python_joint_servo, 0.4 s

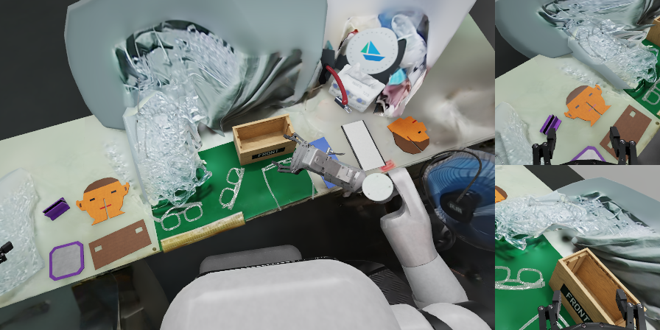R joints -13 32 -2 -121 1 15 41, 410 -122 173, 64 68 -35, 77 -52 37, 70. L joints 76 49 -84 -95 -48 18 -71, 258 542 259, 72 -39 -57, -48 -88 -1, 70. Camera 119 20 844, 37 -5 -93, -15 -99 0
right.servo_j([-0.235, 0.561, -0.032, -2.117, 0.014, 0.265, 0.708])
right.gripper.move(0.070)
left.servo_j([1.333, 0.850, -1.471, -1.666, -0.844, 0.319, -1.246])
left.gripper.move(0.070)

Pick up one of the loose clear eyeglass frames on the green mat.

right.servo_j([0.108, 0.850, -0.425, -2.113, -0.198, 0.295, 0.812])
